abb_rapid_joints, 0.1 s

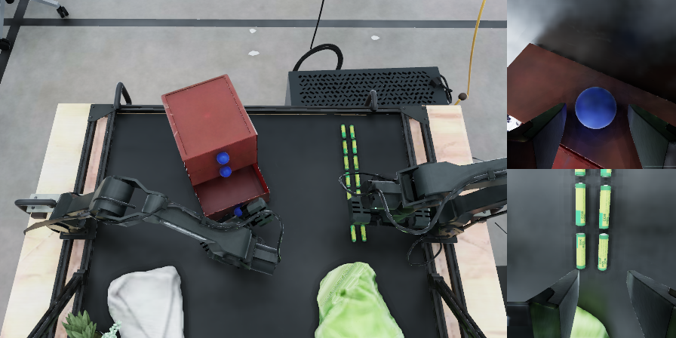R joints 3 57 34 -57 0 92, -9 -292 86, 0 19 -98, 1 -98 -19, 35. L joints -13 133 95 -63 -46 39, 30 46 45, 73 -4 -68, -35 83 -43, 46. Camera -309 -5 1037, 42 1 -91, 1 -100 -1
T_ROB_R: MoveAbsJ [3.3,56.7,34.5,-57.4,0.3,92.0], vmax, fine, tool0;
T_ROB_R: g_MoveTo 34.8;
T_ROB_L: MoveAbsJ [-12.9,133.2,95.1,-62.6,-46.2,39.2], vmax, fine, tool0;
T_ROB_L: g_MoveTo 45.7;

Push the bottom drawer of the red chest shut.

T_ROB_R: MoveAbsJ [3.6,52.0,35.4,-60.1,0.5,92.3], vmax, fine, tool0;
T_ROB_R: g_MoveTo 37.0;
T_ROB_L: MoveAbsJ [-11.4,131.2,91.5,-59.7,-46.9,41.2], vmax, fine, tool0;
T_ROB_L: g_MoveTo 46.0;
